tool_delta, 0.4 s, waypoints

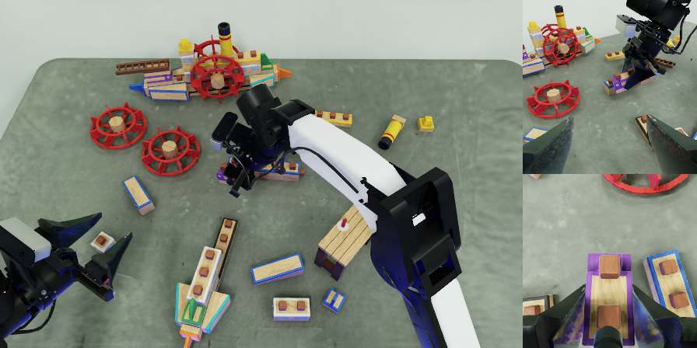R -54 646 446, -47 87 14, 37 5 93, 31. L -224 516 259, 51 30 81, 84 0 -54, 59. Camera 715, 0 82 57, 100 0 0

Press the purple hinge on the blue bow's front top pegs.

R445574452515526476469 L506552508481503505501
